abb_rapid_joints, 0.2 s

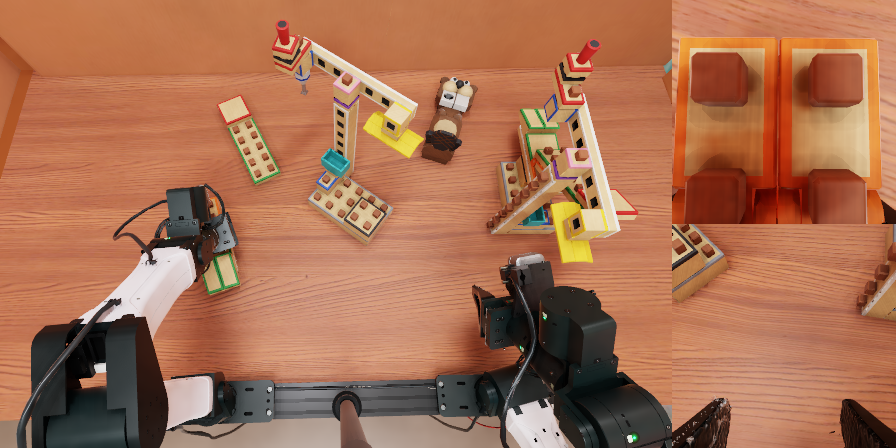R joints 13 24 39 -62 2 3, 163 -218 185, 68 11 -73, 15 -99 0, 49. L joints 4 89 38 -12 -7 -12, 326 289 28, 45 14 -88, 30 -95 0, 63. Camera 60 34 796, 34 -1 -94, -3 -100 0
T_ROB_R: MoveAbsJ [13.2,24.0,39.4,-62.5,2.3,3.2], vmax, fine, tool0;
T_ROB_R: g_MoveTo 49.4;
T_ROB_L: MoveAbsJ [3.6,88.9,38.4,-12.1,-6.6,-12.2], vmax, fine, tool0;
T_ROB_L: g_MoveTo 63.0;

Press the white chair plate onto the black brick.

T_ROB_R: MoveAbsJ [20.1,25.9,41.5,-61.2,9.0,16.7], vmax, fine, tool0;
T_ROB_R: g_MoveTo 49.9;
T_ROB_L: MoveAbsJ [-1.9,86.6,46.2,-22.7,-9.0,-22.0], vmax, fine, tool0;
T_ROB_L: g_MoveTo 22.6;
